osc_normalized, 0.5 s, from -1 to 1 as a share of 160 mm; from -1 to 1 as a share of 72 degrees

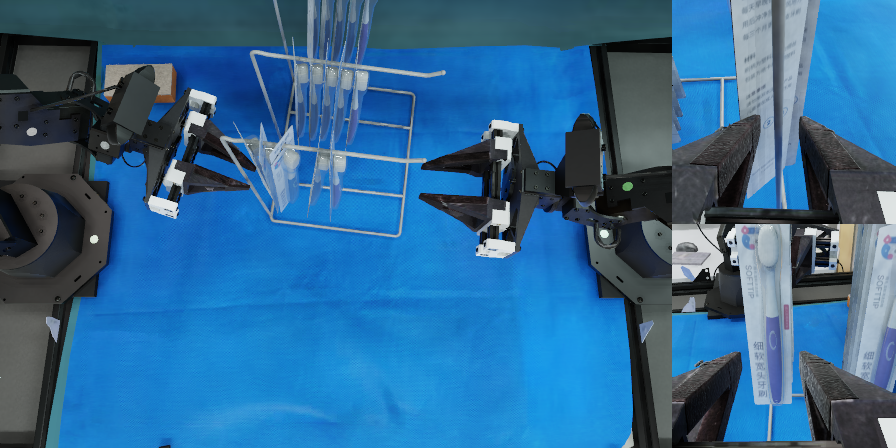R 21 -88 223, 12 99 -1, 99 -12 -1, 32. L 44 135 178, -25 -93 -26, -97 26 2, 21. Camera -162 28 768, 24 -1 -97, 0 -100 1

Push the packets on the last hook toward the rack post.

[0.000, 0.000, 0.000, 0.001, 0.002, -0.003, -0.05, -0.012, -0.059, -0.019, 0.000, 0.000, 0.000, 0.18]
